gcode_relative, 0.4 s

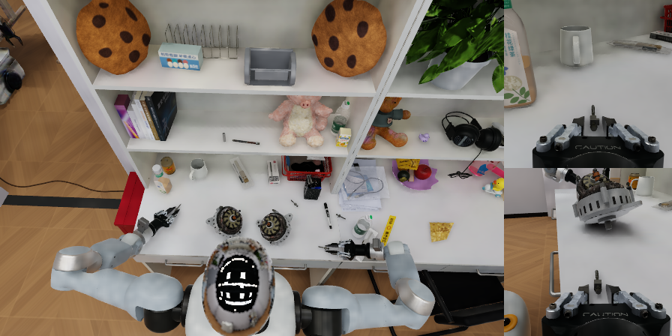R 360 -362 8, 15 89 -43, 99 -17 0, 25. L 520 377 8, 80 -44 -41, -48 -88 -1, 26. Camera -143 -26 1368, 57 2 -82, 5 -100 1

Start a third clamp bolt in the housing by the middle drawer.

T1 G91 G1 X0.5 Y0.5 Z-1.0 A0.0 B0.2 C-0.1 S26.0
T2 G91 G1 X-0.6 Y-0.2 Z-0.4 A0.0 B0.0 C0.0 S0.0
